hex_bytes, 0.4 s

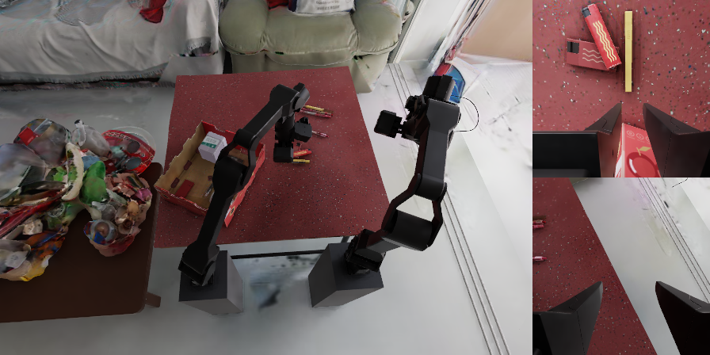R 397 658 509, 20 86 46, 92 -1 -39, 50. L 51 791 559, 3 100 2, -7 2 -100, 20. Camera 879, -1 87 49, 100 1 0

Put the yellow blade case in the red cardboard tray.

80080080080080080068A81480689A7F77FB7F8C2E
